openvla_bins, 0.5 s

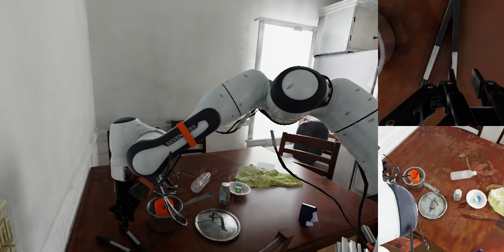R -203 318 640, -3 97 23, -40 20 -89, 27. Camera 601, 3 -97 -22

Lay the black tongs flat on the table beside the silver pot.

128 128 128 128 128 128 78
